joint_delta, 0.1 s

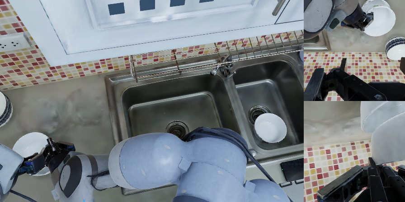R joints 27 33 31 -115 -129 135 149, 466 316 134, 80 37 -47, -31 93 20, 6. L joints 5 -63 7 -159 2 125 8, 345 313 403, 48 1 -88, -2 100 0, 88. Camera 141 18 1113, 38 -8 -92, -20 -98 0

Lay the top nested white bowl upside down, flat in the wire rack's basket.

R487471508486516516490494
